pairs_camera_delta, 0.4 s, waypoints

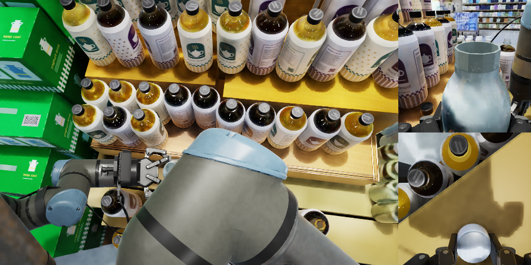R 115 304 894, 7 32 94, -73 -63 27, 40. L -57 115 755, 98 3 21, 4 95 -32, 62. Camera 966, -7 -32 -95

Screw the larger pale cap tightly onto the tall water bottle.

R: position x=-20 y=-32 z=-55 rotation rx=+0.1 ry=+0.4 rz=+1.9 grip=-40 | L: position x=+0 y=-2 z=-5 rotation rx=+0.1 ry=+0.1 rz=+0.0 grip=-39
